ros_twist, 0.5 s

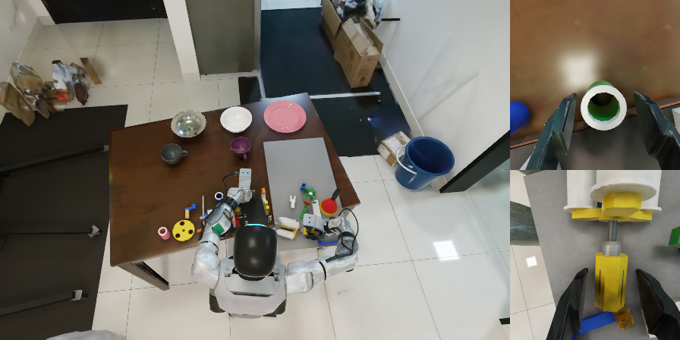R 253 -219 24, 8 59 -80, 99 -14 0, 49. L 408 61 38, 49 -1 -87, 0 -100 1, 57. Camera -181 -16 1235, 51 3 -86, 7 -100 0

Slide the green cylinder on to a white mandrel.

right_twist: {linear: {x: -0.001, y: -0.002, z: 0.000}, angular: {x: -0.01, y: 0.00, z: -0.01}}
right_gripper: {position: 0.046}
left_twist: {linear: {x: -0.001, y: 0.000, z: -0.001}, angular: {x: 0.00, y: 0.00, z: 0.00}}
left_gripper: {position: 0.055}
